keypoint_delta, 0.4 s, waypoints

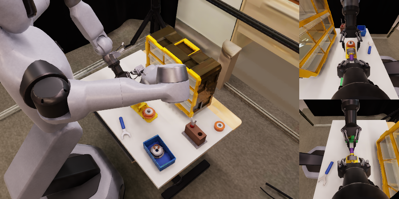R -72 1066 869, -29 91 31, 74 0 67, 73. L -107 1069 907, 47 71 -52, -74 0 -67, 22. Camera 1128, 0 78 63, 100 0 0

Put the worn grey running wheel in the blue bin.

R500502500543499541454499461 L500500500515501516483501487
